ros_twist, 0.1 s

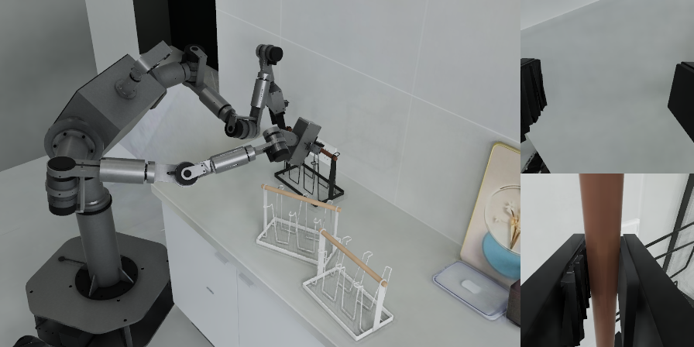R 565 215 183, 28 78 -55, -31 -47 -83, 14. L 353 445 104, 22 1 -98, 59 -79 12, 72. Camera 956 -1411 1213, -28 78 -56, 94 34 0

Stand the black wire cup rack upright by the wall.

right_twist: {linear: {x: 0.000, y: 0.002, z: 0.063}, angular: {x: 0.00, y: 0.00, z: 0.00}}
right_gripper: {position: 0.006}
left_twist: {linear: {x: 0.000, y: 0.000, z: 0.000}, angular: {x: 0.00, y: 0.00, z: 0.00}}
left_gripper: {position: 0.072}
